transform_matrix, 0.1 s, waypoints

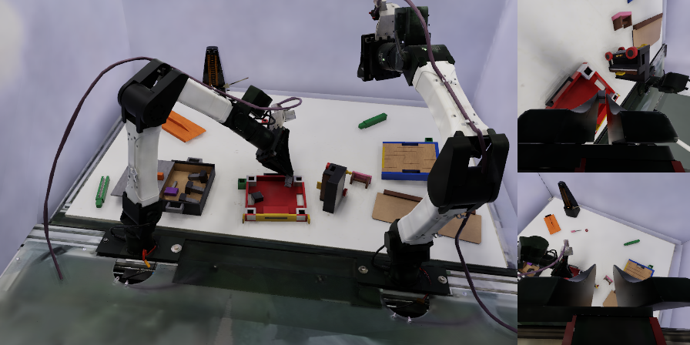R 328 -191 347, 84 39 -37, 43 -90 1, 34. L 260 -20 75, 12 -76 -64, -46 -61 64, 13. Camera -714 -79 863, 77 11 -63, 14 -99 0
right matrix: 0.335 0.428 0.839 0.328 0.168 -0.904 0.394 -0.191 0.927 0.009 -0.375 0.347; gripper: 0.034
left matrix: 0.879 -0.462 0.119 0.260 -0.220 -0.615 -0.758 -0.020 0.423 0.639 -0.642 0.075; gripper: 0.013

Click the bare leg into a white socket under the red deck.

right matrix: 0.340 0.429 0.837 0.328 0.167 -0.903 0.395 -0.191 0.925 0.005 -0.379 0.347; gripper: 0.035
left matrix: 0.642 -0.748 0.168 0.283 -0.260 -0.419 -0.870 -0.036 0.721 0.515 -0.463 0.105; gripper: 0.000
